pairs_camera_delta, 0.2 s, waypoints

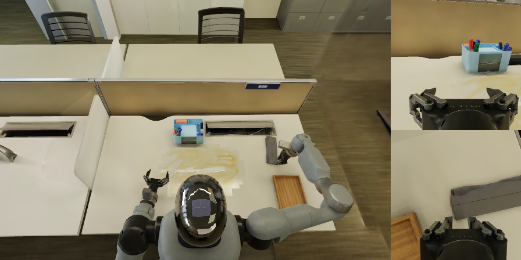R 518 198 1468, -10 43 90, 33 -84 44, 30. L -210 232 1368, 13 -60 79, 99 10 -9, 102. Camera 1351, 1 -57 -82

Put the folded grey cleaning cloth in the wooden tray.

R: position x=-3 y=+5 z=+1 rotation rx=+0.0 ry=+1.2 rz=+1.6
